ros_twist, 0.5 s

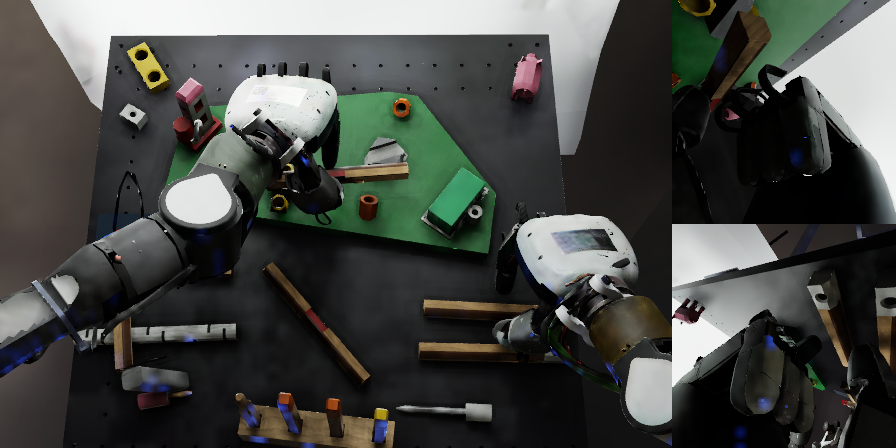R 393 -173 28, 4 77 -64, -99 10 6, 27, tips 40 97 66, 43 44 72, 23 74 2, 36 73 -13, 47 71 -29. L 528 -11 59, -4 -65 -76, 100 1 -7, 11, tips 35 -89 74, 32 -50 76, 25 -73 17, 41 -70 5, 56 -67 -8. Camera 153 -24 854, 38 1 -93, -4 -100 -3

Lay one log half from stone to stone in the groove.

right_twist: {linear: {x: 0.000, y: 0.000, z: 0.000}, angular: {x: 0.00, y: 0.00, z: 0.00}}
right_gripper: {position: 0.024}
right_thumb: {thumb_x: 0.000, thumb_y: 0.000, thumb_z: 0.000}
right_index: {index_x: 0.000, index_y: 0.000, index_z: 0.000}
right_middle: {middle_x: 0.000, middle_y: 0.000, middle_z: 0.000}
right_ring: {ring_x: 0.000, ring_y: 0.000, ring_z: 0.000}
right_little: {little_x: 0.000, little_y: 0.000, little_z: 0.000}
left_twist: {linear: {x: 0.027, y: 0.003, z: -0.011}, angular: {x: 0.02, y: 0.02, z: 0.34}}
left_gripper: {position: 0.000}
left_thumb: {thumb_x: 0.000, thumb_y: 0.000, thumb_z: 0.000}
left_index: {index_x: 0.000, index_y: 0.000, index_z: 0.000}
left_middle: {middle_x: 0.000, middle_y: 0.000, middle_z: 0.000}
left_ring: {ring_x: 0.000, ring_y: 0.000, ring_z: 0.000}
left_little: {little_x: 0.000, little_y: 0.000, little_z: 0.000}
